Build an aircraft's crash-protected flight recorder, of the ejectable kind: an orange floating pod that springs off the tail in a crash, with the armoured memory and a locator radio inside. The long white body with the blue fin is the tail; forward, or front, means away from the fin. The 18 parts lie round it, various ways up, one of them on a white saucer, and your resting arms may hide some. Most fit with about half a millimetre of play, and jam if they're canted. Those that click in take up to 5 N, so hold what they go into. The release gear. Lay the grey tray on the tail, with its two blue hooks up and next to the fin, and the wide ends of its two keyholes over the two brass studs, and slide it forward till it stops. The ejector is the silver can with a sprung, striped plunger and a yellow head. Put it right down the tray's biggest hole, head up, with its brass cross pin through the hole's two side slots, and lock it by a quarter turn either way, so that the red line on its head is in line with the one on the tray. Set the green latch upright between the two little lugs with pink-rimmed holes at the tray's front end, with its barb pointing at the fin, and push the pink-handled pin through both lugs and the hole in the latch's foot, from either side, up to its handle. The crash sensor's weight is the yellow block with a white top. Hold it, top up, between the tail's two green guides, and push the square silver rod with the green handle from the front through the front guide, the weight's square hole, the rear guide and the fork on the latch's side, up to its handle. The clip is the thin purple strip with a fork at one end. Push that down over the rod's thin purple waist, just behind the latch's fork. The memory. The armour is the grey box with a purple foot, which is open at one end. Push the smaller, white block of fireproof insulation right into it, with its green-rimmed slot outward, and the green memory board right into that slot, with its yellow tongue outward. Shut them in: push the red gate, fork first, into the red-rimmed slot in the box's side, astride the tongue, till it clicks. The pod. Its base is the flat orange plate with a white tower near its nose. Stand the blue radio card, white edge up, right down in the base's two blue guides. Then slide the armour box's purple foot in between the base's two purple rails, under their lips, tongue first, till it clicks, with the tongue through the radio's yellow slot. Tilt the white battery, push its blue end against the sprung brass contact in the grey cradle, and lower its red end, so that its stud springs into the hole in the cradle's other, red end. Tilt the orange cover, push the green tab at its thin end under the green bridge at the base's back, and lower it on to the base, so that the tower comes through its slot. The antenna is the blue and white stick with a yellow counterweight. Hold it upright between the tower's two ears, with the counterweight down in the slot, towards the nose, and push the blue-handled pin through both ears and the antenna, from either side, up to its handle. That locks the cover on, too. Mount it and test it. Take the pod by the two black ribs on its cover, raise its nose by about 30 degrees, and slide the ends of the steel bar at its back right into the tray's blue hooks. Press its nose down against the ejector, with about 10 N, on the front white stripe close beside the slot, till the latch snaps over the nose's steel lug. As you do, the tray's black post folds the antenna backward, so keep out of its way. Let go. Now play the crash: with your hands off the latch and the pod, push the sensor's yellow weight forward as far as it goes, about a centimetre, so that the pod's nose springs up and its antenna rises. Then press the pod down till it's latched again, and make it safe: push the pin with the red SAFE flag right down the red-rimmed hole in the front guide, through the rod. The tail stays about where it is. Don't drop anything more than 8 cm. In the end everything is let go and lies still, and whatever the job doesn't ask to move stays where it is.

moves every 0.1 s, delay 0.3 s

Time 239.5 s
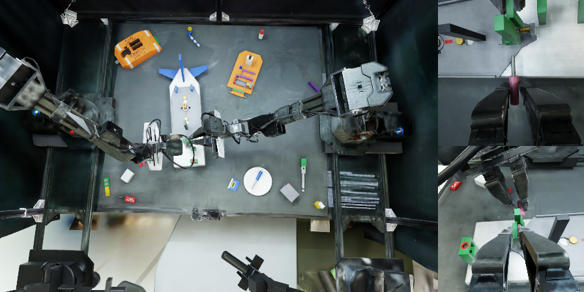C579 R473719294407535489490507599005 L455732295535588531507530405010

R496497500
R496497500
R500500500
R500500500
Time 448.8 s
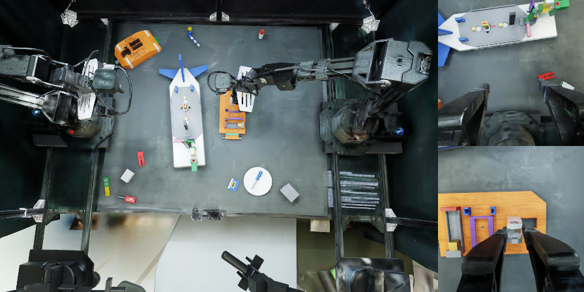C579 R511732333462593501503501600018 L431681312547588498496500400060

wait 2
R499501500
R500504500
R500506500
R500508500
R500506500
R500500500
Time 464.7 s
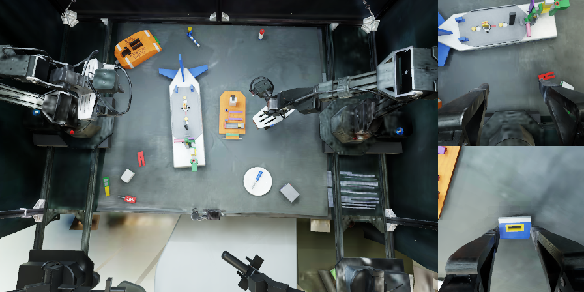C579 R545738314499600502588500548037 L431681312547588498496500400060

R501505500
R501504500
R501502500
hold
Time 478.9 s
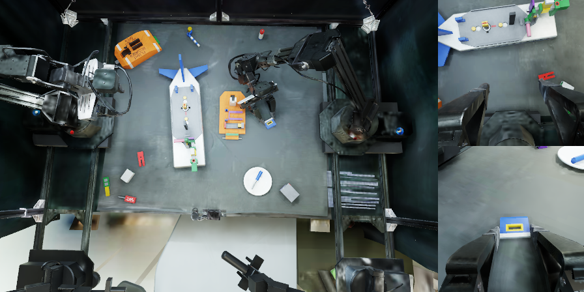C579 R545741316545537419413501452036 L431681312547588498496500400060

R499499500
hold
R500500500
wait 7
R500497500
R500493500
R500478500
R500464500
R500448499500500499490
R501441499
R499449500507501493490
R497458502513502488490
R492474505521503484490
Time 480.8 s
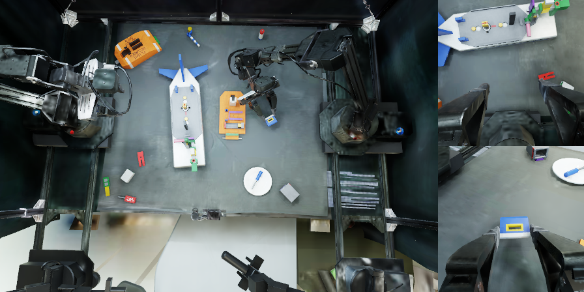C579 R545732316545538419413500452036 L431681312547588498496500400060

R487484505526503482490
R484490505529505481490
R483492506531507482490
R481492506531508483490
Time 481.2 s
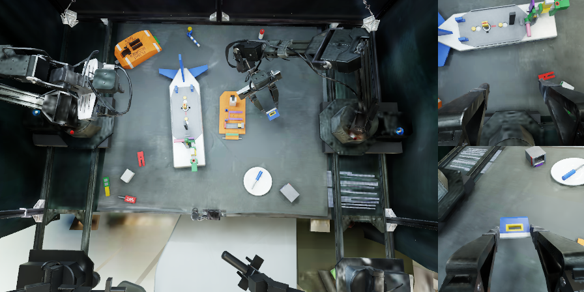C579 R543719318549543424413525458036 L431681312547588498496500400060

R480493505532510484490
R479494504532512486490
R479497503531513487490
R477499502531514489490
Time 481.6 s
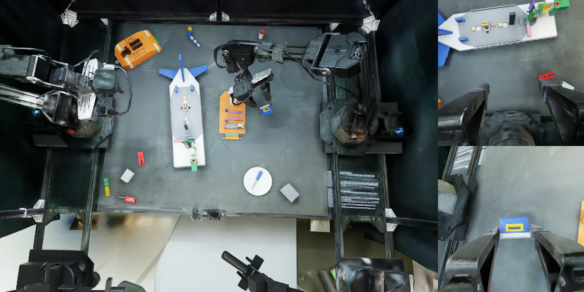C579 R537718321554557438421559484036 L431681312547588498496500400060

R476499501531515490490
R475498501531517492490
R474499500531518494490
R473499499530519496490
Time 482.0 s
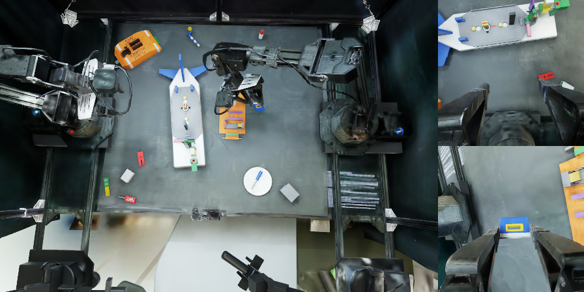C579 R530717323556569453434571525037 L431681312547588498496500400060

R473499498530520497490
R472499496529521499490
R471499495529522501490
R470500494528523503490
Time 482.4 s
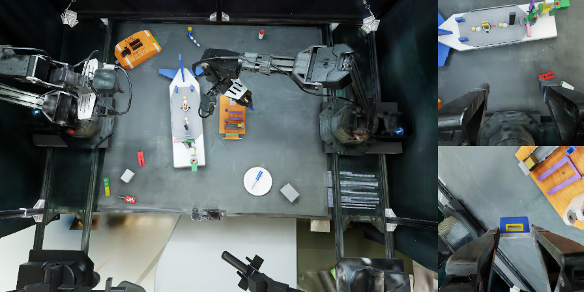C579 R522718325554579469453558566037 L431681312547588498496500400060

R470500493527524504490
R471501493525523506490
R472503493523522507490
R478508494516515506490
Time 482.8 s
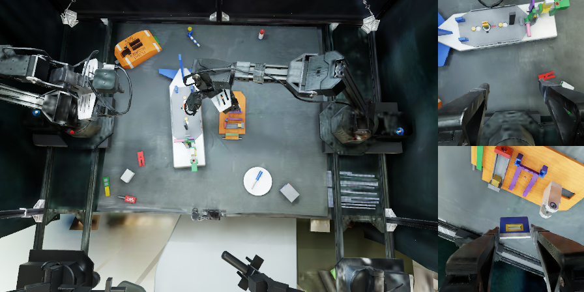C579 R513719324548586485478529593037 L431681312547588498496500400060

R485512494510508505490
R490508497505504503490
R494504497503501503490
R497500497
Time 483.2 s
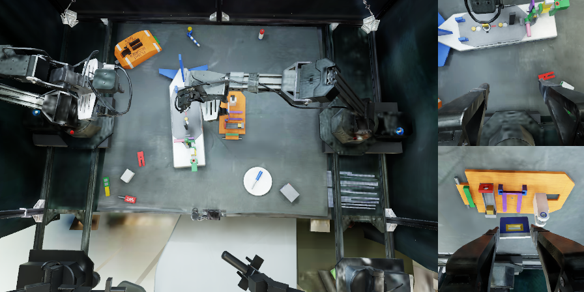C579 R505723322541591496501504600037 L431681312547588498496500400060

R497497496
R499496496
R500495496
R500495496
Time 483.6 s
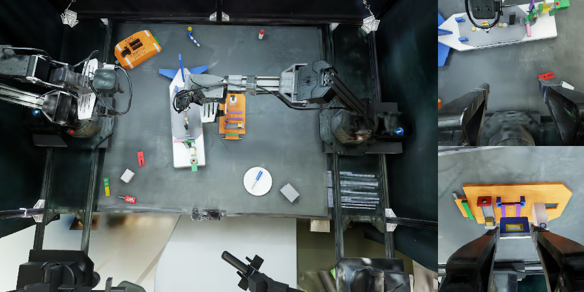C579 R503726323539592498503501600037 L431681312547588498496500400060

R500496496
R500496496
R500496496
R499495497
R499495499
R499495500
R499495501
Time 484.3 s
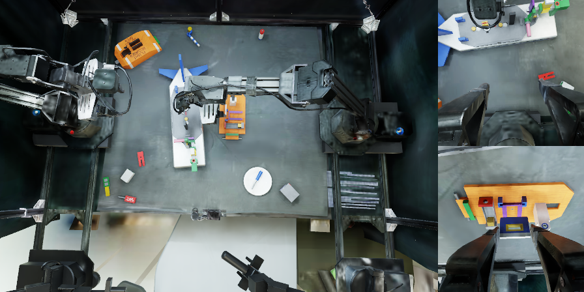C579 R503726322540592498503501600037 L431681312547588498496500400060

R499495501
R499495501
R499495501
R499495501
R499495501
R499495501
R499495501
R499495501
R499495501
R499495501
R499496500
R499496500
R499496500
R499496500
R499498500
R499502500
R499504500
R500505500
R500507500
R500508500
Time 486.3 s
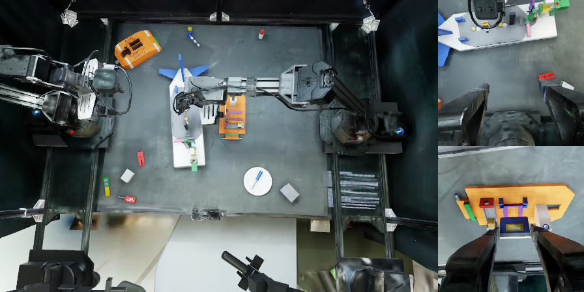C579 R503727322539592499503500600037 L431681312547588498496500400060

R500507500
R500507500
R501507500
R502507500
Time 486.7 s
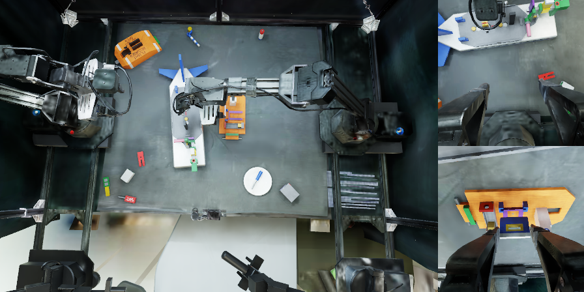C579 R503728322538593499503500600037 L431681312547588498496500400060

R502506500
R501505500
R501505500
R501505500
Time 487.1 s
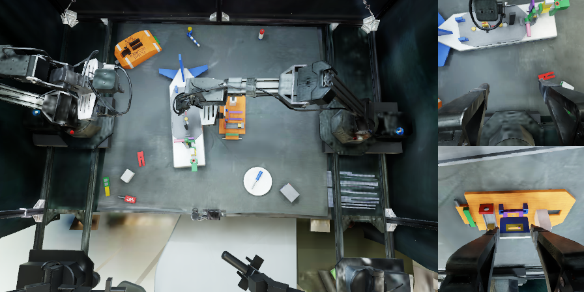C579 R503729322537593499503500600037 L431681312547588498496500400060

R501504500
R501504500
R501504500
R501504500
R501504500
R501504500
R501504500
R501504500
R501504500
R501504500
R501504500
R501504500
R501504500
R501504500
R501504500
R501504500
R501504500
R501504500
R501504500
R501504500
R501504500
R501504500
R501504500
R501503500
R500503500
R500501500
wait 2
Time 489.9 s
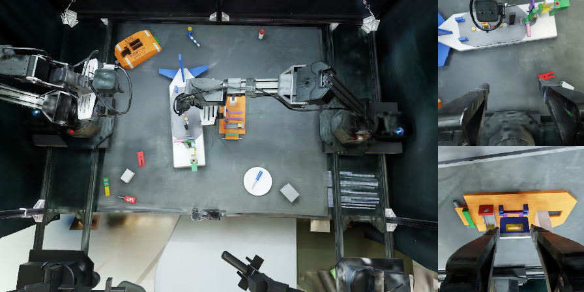C579 R503730322538592499503500600037 L431681312547588498496500400060

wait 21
R502502500500500502490
R504504500
R504502500
R501496500
R501496501
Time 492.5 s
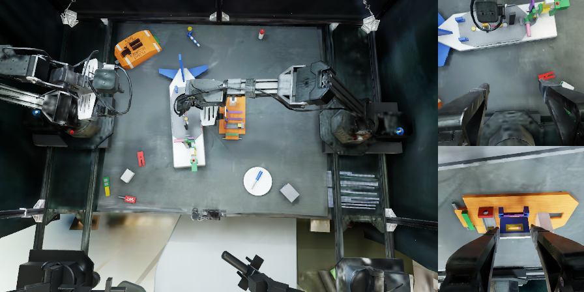C579 R503732322538592499503500600037 L431681312547588498496500400060

R501496501
R501495500
R501495500
R501495501
R500495500
R500495500
R500495501
R500495500
R500495500
R500495501
R500495501
R499496500
R499497500
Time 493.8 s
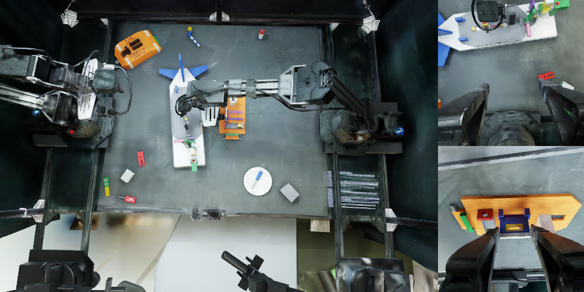C579 R504732322538592499503500600036 L431681312547588498496500400060

R499497501
R499497500
R499497500
R499497500
R500497500
R499497500
R499497500
R499497501
R499497500
R499497500
R499497500
R500498501
R500498501
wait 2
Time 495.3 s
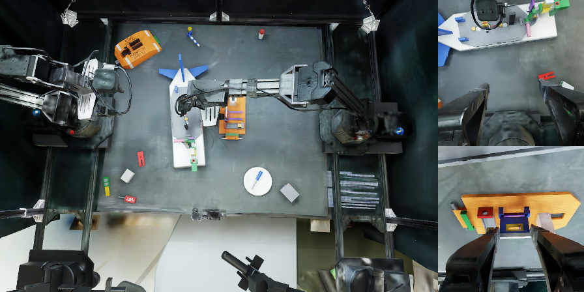C579 R504732322538593499503500600036 L431681312547588498496500400060

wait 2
R500503500
R500505499
R500506499
R501507500
R501508500
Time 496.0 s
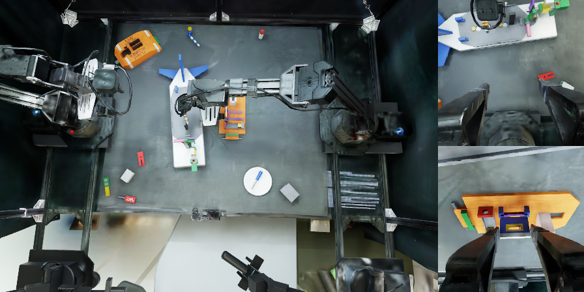C579 R504731322537593499503500600037 L431681312547588498496500400060

R501508500
R501509500
R501511500
R501511500
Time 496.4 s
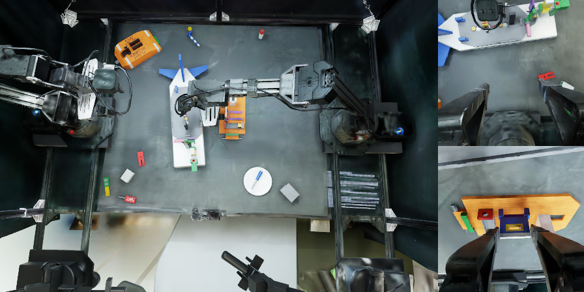C579 R504732322536593499503500600037 L431681312547588498496500400060

R502512500
R503515500
R503518500499500498490
R503521500498499497490
R503521499498500497490
R503523500499500497490
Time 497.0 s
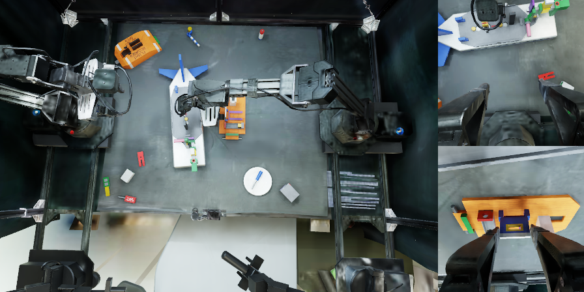C579 R503732322536593499503500600037 L431681312547588498496500400060

R503526500499500497490
R503527500
R500500500500500500490
hold
R500503500
R501502500
R501502500
R501502500
R501502500
R501502500
R500502500
R500502500
R500502500
R500502500
R500502500
R500502500
R500502500
R500502500
R501502500
R500502500
R500502500
hold
R500499500
R500497500
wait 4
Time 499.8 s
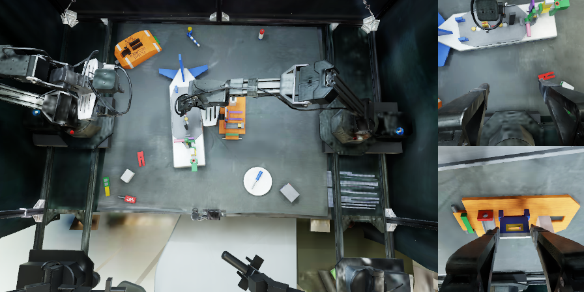C579 R503732322536593499503500600037 L431681312547588498496500400060

hold
R500499500
R500498500500500499490
R502498500
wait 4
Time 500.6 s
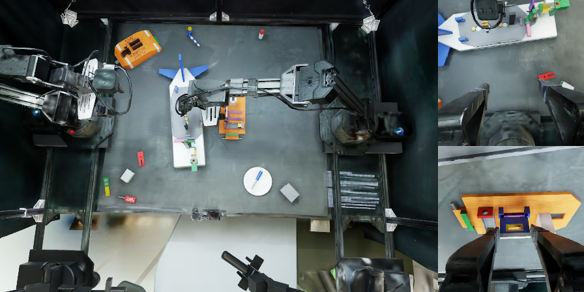C579 R504732322537593498503500600037 L431681312547588498496500400060

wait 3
R500501500
R500503500
R500505500
R501506500
R501507500
R502509500
R503510500
R504511500
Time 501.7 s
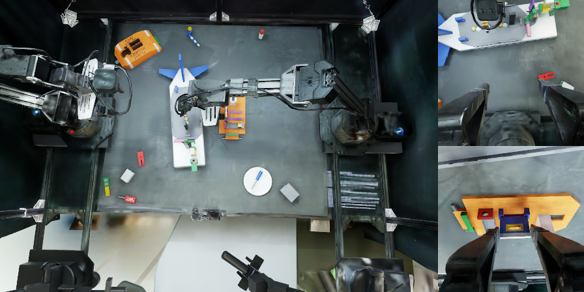C579 R504732322536593499503500600037 L431681312547588498496500400060

R503513500
R504516500500500497490
R504519500500500497490
R505523500500500497490
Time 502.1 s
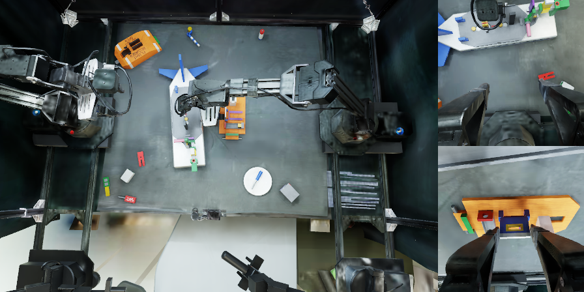C579 R503732322535594499503500600037 L431681312547588498496500400060

R505525499500500496490
R504526499500500495490
R505527500501500494490
R506527499501500494490
R506527500501500496490
R506528500500500496490
R506529499500500496490
R500500500500500500490
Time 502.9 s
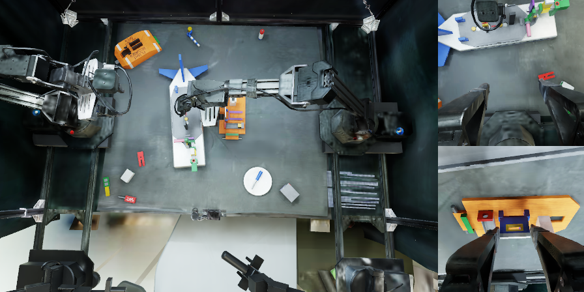C579 R503732322536593499503500600036 L431681312547588498496500400060

hold
R501503500
R501503500
R501503500
R501502500
R501503500
R501503500
R501503500
R501502500
R501502500
R501502500
R501502499
R501502500
R501502500
R501502500
R501502500
R501502500
R501502500
R501502500
R501502500
R501502500
R501502500
R500502500
R501502500
R501502500
R501502500
R500502500
R501502500
R501501500
R501499500
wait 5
R500499500
R501498500
R502498500
R502498500500500499490
R502497500
R501497500
